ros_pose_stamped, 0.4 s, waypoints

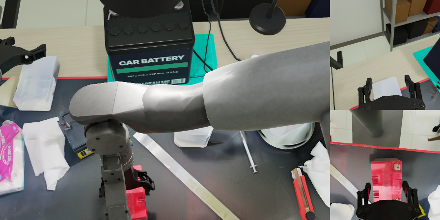R 237 97 94, -25 -4 -97, -12 99 -1, 72. L 574 335 142, 79 -22 -57, -27 -96 1, 72. Camera 121 22 823, 38 -1 -92, -2 -100 0
right_pose: {position: {x: 0.2370, y: 0.0968, z: 0.0940}, orientation: {x: 0.058, y: -0.990, z: 0.011, w: 0.129}}
right_gripper: {position: 0.0718}
left_pose: {position: {x: 0.5737, y: 0.3346, z: 0.1418}, orientation: {x: 0.879, y: -0.117, z: 0.458, w: 0.066}}
left_gripper: {position: 0.0724}

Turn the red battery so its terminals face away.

right_pose: {position: {x: 0.2377, y: 0.0980, z: 0.0881}, orientation: {x: 0.053, y: -0.990, z: 0.008, w: 0.130}}
right_gripper: {position: 0.0403}
